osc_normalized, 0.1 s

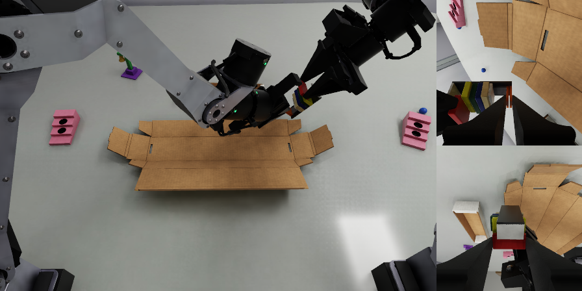R 334 -169 120, 2 61 -79, -100 1 -1, 41. L 331 -136 64, 46 -70 -55, 1 62 -78, 7. Camera -88 8 471, 62 -1 -78, -2 -100 0

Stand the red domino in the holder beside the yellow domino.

[-0.003, -0.009, -0.005, 0.000, 0.000, 0.000, 0.31, 0.000, 0.000, 0.000, 0.000, 0.000, 0.000, 1.00]
